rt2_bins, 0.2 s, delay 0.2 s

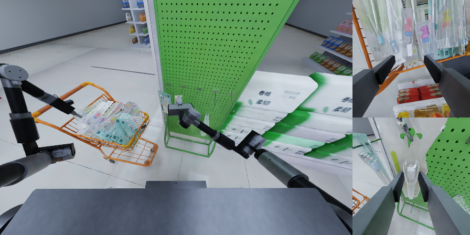R 687 -20 877, 93 7 -37, 7 -100 0, 21. L 545 608 904, 16 -7 -98, -41 -91 0, 48. Base. Camera 145 0 1358, 64 0 -77, 0 -100 0

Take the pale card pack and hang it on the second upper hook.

0 134 125 128 126 128 128 209 128 128 128 128 128 128 105 128 128 128
